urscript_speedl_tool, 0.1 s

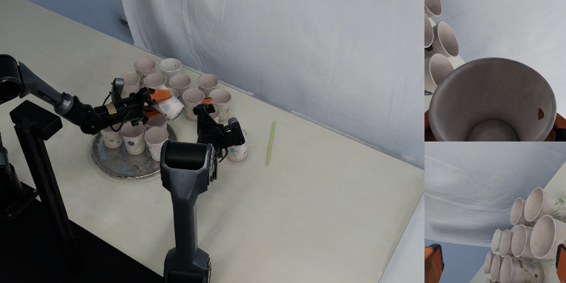R 5 1028 1072, 11 15 98, 30 94 -18, 92. L -136 1022 1125, 87 14 48, 28 -93 -23, 66. Camera 1215, 0 72 69, 100 0 0

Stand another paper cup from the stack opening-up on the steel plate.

speedl(in_tool([0.050, 0.049, -0.025, -0.14, -0.06, -0.44]), a=5) # right
rq_move(19) # right
speedl(in_tool([-0.032, -0.007, -0.096, 0.10, -0.08, 0.43]), a=5) # left
rq_move(102) # left
